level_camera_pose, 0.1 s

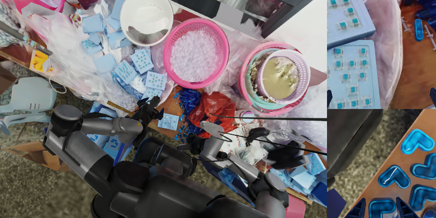R 157 978 -148, -26 96 -5, -22 -1 98, 33. L -48 891 88, 36 75 55, 82 3 -57, 101. Camera 993, 0 100 6, 100 0 0
R539745213474596495478499598033 L488723272536575555582503443101

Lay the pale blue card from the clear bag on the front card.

R539743213474597495478499597033 L486724273531574560583509445101
